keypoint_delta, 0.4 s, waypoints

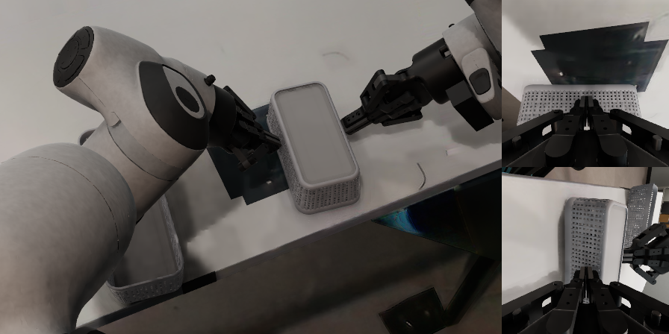R 143 806 601, -80 58 -18, -55 -82 -18, 1. L 22 810 569, 62 76 21, -30 -2 95, 1. Camera 859, 0 84 55, 100 0 0

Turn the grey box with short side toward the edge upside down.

R510498511503498486507505488 L481501494506498492503497501
